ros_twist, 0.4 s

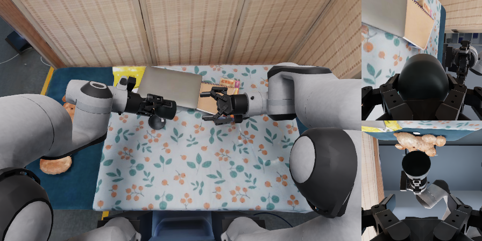R 458 -84 238, -4 100 0, -100 -4 0, 85. L 465 60 199, 3 -87 -50, 3 -50 87, 71. Camera 144 -13 896, 36 1 -93, 0 -100 -2

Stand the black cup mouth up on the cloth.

right_twist: {linear: {x: 0.000, y: 0.000, z: 0.000}, angular: {x: 0.00, y: 0.00, z: 0.00}}
right_gripper: {position: 0.085}
left_twist: {linear: {x: -0.015, y: -0.033, z: 0.048}, angular: {x: -0.70, y: -0.02, z: 0.00}}
left_gripper: {position: 0.031}
